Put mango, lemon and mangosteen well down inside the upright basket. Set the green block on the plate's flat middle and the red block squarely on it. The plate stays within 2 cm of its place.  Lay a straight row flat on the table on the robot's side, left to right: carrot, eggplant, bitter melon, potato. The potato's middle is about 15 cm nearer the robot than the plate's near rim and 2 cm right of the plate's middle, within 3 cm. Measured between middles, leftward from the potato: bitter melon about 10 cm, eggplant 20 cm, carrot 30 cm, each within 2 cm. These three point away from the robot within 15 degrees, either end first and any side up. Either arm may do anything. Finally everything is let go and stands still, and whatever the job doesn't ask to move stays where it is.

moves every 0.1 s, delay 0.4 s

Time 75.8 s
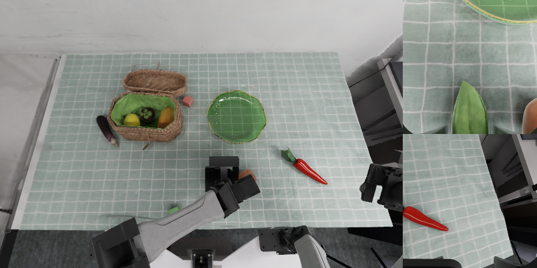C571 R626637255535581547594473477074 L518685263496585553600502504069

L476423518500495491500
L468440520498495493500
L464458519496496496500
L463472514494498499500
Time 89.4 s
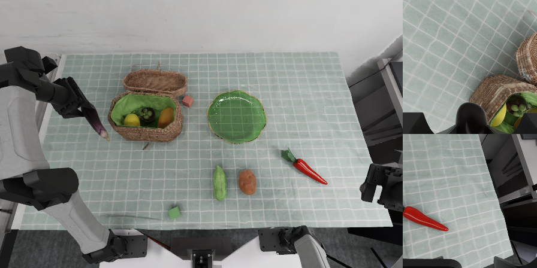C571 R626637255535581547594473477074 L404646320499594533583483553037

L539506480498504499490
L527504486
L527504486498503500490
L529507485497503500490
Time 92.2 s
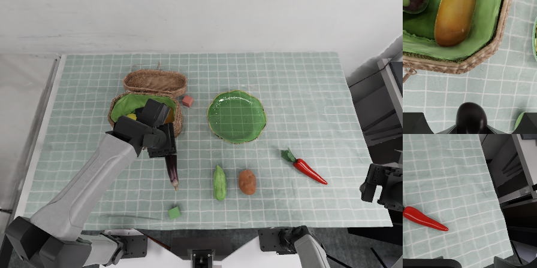C571 R626637255535581547594473477074 L474661285512597523598485514037

L523534482498505502490
L518530483496504502490
L512530488496502503490
L508533492496501503490
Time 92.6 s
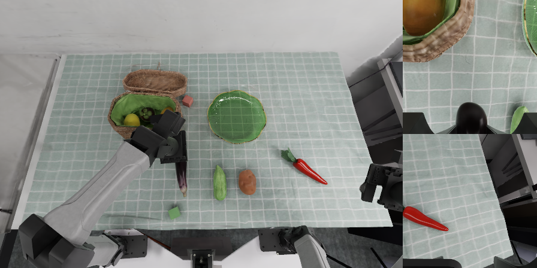C571 R626637255535581547594473477074 L482666281514596523598484507037

L507534490496502503490
L506532489496502504490
L505528491496502504490
L504526493496501503490
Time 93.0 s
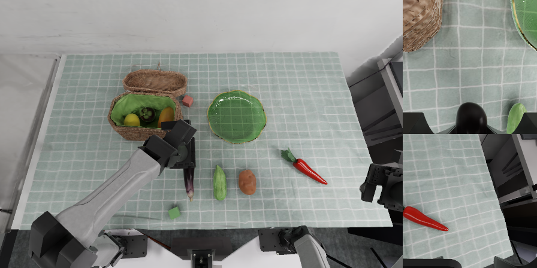C571 R626637255535581547594473477074 L489671277516596524598483502037

L503525493496501503490
L502525492496501503490
L503525491497501503490
L503524491497501503490
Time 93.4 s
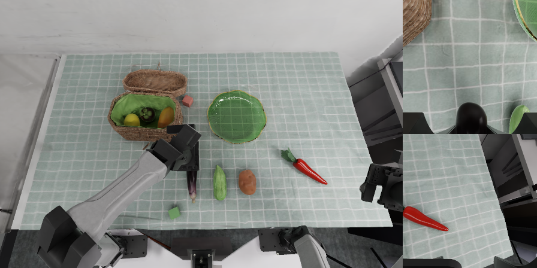C571 R626637255535581547594473477074 L491676276516596523599483500037

L501522492496501504490
L499520494496500504490
L499518495496500503490
L499516495497500503490
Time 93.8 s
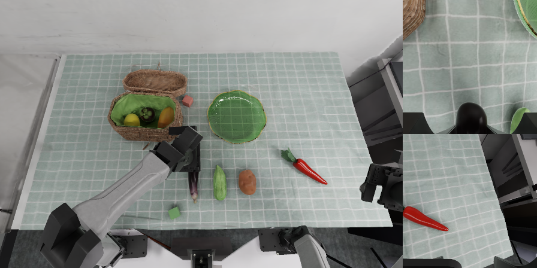C571 R626637255535581547594473477074 L492679276517596524598483500037

L499516495497500503490
L499516495497501503490
L499514495497501503490
L499509497
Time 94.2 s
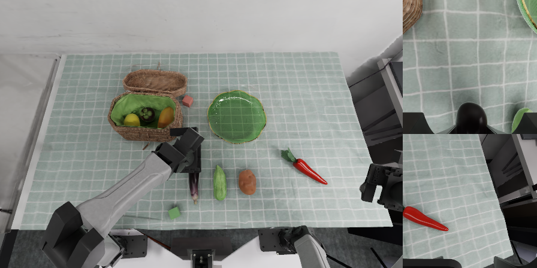C571 R626637255535581547594473477074 L493680275516596523599483499037

L500503499
hold
hold
hold
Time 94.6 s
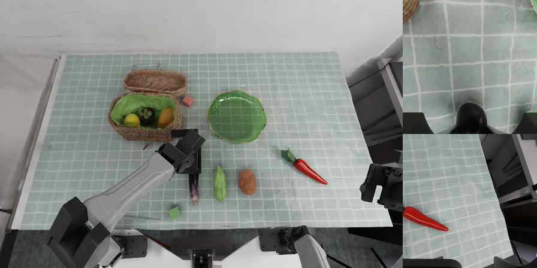C571 R626637255535581547594473477074 L492684274514597520599486500037

R487501501500501501500 L500500500500500500538
R473502502500502503500 L500500500500500500538
R460503501499503505500 L500500500500500500535
R456504499499505505500 L500500500500500500514
R457505499499507505500
R472505497499508504500
